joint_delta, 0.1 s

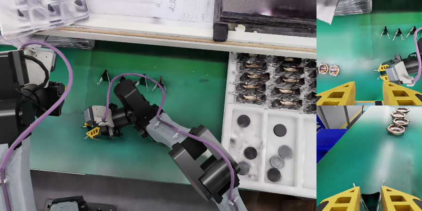R joints 47 128 73 15 -55 -33, 246 229 49, -30 88 -36, 95 31 -1, 18. L joints 12 77 99 -84 6 12, 274 273 309, 49 1 -87, -1 -100 -1, 25. Camera 57 10 1046, 27 3 -96, 10 -100 0

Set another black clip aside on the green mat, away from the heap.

R500500500500500500520 L500500500500500500501
